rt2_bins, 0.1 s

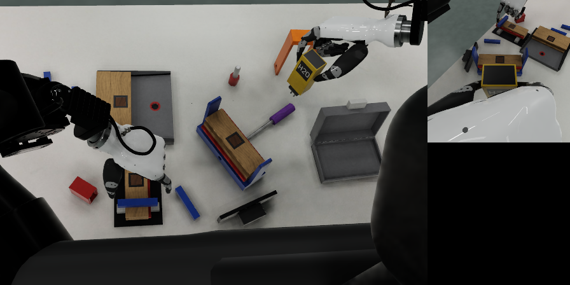R 434 -120 221, -44 62 -65, 81 58 0, 39, tips -36 116 223, -30 171 204, -40 120 159, -60 125 150, -80 130 142. L 246 191 87, -50 1 -87, 8 -100 -5, 89, tips 34 87 226, 23 195 200, 41 123 159, 61 128 151, 82 134 144. Camera 5 181 879, 39 -16 -91, -6 -99 14

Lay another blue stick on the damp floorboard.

0 128 128 128 128 128 128 255 128 128 128 128 128 128 128 128 128 128 128 128 128 128 128 142 124 127 128 123 146 0 128 128 128 128 128 128 128 128 128 128 128 128 128 128 128
